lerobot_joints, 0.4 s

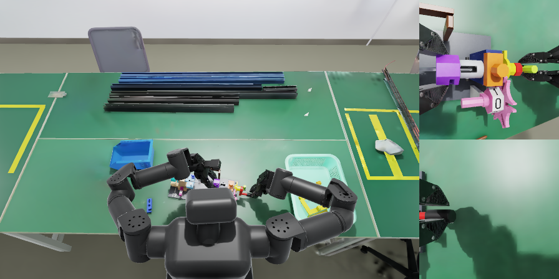R joints -67 -71 93 -123 148 -46 -34, 333 -232 49, 2 30 -95, -99 15 2, 20. L joints -61 35 -75 -115 19 58 -54, 368 -22 125, -12 -48 -87, -99 16 5, 43. Camera -161 -12 1384, 54 1 -84, 1 -100 -1
{"right_j1.pos": -67.0, "right_j2.pos": -70.5, "right_j3.pos": 92.9, "right_j4.pos": -122.6, "right_j5.pos": 148.1, "right_j6.pos": -46.5, "right_j7.pos": -34.5, "right_grip.pos": 18, "left_j1.pos": -60.5, "left_j2.pos": 35.0, "left_j3.pos": -74.6, "left_j4.pos": -114.7, "left_j5.pos": 18.8, "left_j6.pos": 58.4, "left_j7.pos": -54.3, "left_grip.pos": 39}

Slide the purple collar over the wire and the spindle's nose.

{"right_j1.pos": -67.0, "right_j2.pos": -70.5, "right_j3.pos": 92.9, "right_j4.pos": -122.6, "right_j5.pos": 148.1, "right_j6.pos": -46.5, "right_j7.pos": -34.5, "right_grip.pos": 0, "left_j1.pos": -59.7, "left_j2.pos": 34.8, "left_j3.pos": -75.2, "left_j4.pos": -113.5, "left_j5.pos": 18.2, "left_j6.pos": 57.0, "left_j7.pos": -53.6, "left_grip.pos": 0}
